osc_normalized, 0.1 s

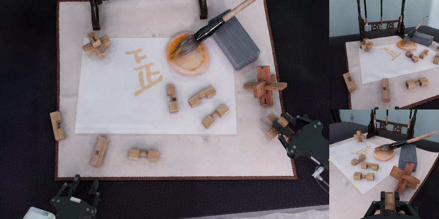R 364 -233 65, 72 64 -25, 66 -75 -1, 18. L 256 172 38, 86 -29 -41, -31 -95 2, 32. Camera 143 -5 860, 31 1 -95, -3 -100 -2

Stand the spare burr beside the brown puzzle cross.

[-0.003, 0.001, -0.008, 0.000, 0.000, 0.000, 1.00, 0.000, 0.000, 0.000, 0.000, 0.000, 0.000, 0.08]
